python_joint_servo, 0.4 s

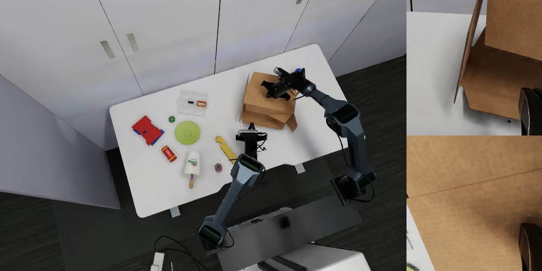R joints 12 134 -103 11 49 51, 494 -158 158, 19 20 -96, -66 -69 -28, 0. L joints -51 151 -67 -26 -64 -7, 397 -47 85, 85 -42 -32, -36 -90 23, 0. Camera 48 321 1455, 26 -9 -96, -32 -95 0
right.servo_j([0.214, 2.334, -1.800, 0.190, 0.850, 0.885])
right.gripper.move(0.000)
left.servo_j([-0.885, 2.631, -1.173, -0.452, -1.110, -0.118])
left.gripper.move(0.000)

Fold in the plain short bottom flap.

right.servo_j([0.212, 2.346, -1.791, 0.185, 0.855, 0.887])
left.servo_j([-0.722, 2.548, -1.075, -0.324, -1.081, -0.166])
